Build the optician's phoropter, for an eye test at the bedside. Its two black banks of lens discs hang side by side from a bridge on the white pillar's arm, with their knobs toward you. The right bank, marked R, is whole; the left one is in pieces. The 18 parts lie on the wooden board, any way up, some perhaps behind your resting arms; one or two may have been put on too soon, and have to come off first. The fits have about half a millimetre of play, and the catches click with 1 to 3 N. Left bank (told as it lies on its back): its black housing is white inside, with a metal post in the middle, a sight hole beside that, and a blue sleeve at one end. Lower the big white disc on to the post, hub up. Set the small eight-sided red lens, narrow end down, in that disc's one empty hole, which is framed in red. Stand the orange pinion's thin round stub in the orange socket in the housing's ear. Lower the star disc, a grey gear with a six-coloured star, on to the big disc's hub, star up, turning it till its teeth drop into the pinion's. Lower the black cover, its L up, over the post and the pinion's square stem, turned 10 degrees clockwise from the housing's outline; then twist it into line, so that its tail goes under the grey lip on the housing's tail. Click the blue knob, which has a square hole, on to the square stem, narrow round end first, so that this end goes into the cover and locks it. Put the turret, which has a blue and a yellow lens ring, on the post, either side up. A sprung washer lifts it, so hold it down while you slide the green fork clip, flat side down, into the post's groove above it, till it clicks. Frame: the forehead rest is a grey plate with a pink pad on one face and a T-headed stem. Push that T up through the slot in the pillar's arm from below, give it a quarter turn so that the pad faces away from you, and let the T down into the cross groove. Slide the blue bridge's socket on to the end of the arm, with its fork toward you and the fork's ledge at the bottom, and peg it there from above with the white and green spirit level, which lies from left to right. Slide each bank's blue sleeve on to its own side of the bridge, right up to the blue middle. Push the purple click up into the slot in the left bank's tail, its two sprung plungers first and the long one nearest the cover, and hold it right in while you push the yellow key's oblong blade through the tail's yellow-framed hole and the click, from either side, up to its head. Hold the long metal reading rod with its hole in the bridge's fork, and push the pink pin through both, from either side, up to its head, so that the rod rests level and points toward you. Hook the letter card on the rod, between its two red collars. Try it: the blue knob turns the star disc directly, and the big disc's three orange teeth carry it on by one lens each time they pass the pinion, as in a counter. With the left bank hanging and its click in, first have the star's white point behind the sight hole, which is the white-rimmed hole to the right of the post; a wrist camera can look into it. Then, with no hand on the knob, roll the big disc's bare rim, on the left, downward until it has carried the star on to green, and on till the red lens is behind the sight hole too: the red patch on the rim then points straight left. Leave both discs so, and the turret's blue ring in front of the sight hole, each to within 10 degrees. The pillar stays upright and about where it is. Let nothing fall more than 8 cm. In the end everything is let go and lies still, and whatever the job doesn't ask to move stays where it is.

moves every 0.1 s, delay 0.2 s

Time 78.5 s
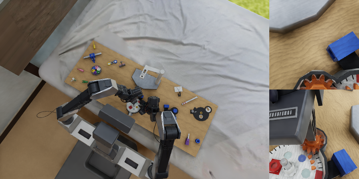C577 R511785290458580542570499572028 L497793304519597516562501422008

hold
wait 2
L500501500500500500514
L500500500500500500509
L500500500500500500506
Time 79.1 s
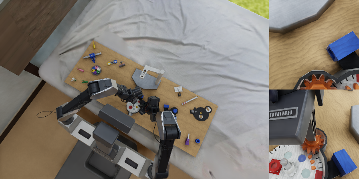C577 R511785290458580542570499572028 L497793304519597516562501422009

hold
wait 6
L499492498
L498484496
L491477501500498499540
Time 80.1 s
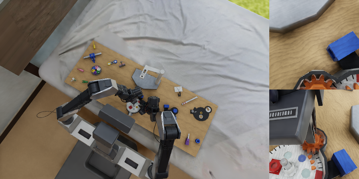C577 R511785290458580542570499572028 L497793304519597516562501422017

L485474505500497499540
L472480514499494501540
L464486521498491503533
L454494530497488504521
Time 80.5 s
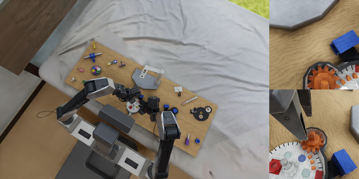C577 R511785290458580542570499572028 L492787304517597515564501423055

L450497534497487504508
L446500537497486504500
L447500537497486503500
L446500537497485503500
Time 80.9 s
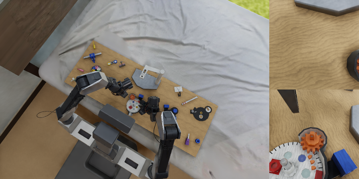C577 R511785290458580542570499572028 L475786314509599512574501433082

L446500536497485503500
L445501536497485503500
L445501535497485502500
L444503535496484502500
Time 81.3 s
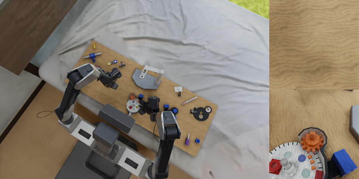C577 R511785290458580542570499572028 L458787325504600508584501445082

L443503535496484502500
L445504534497484502500
L448504533498484501500
L456504526498487501500
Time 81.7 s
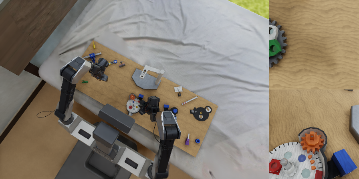C577 R511785290458580542570499572028 L438788338502600503592500461082

L463503521498490501500
L480502511499494501500
L492501504
hold
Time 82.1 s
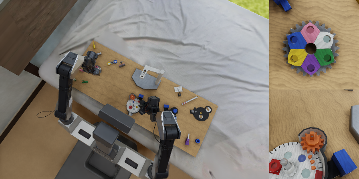C577 R511785290458580542570499572028 L421789349501600500598499478082

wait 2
L502504508
L504508516500501500500
L505514520
L504516516
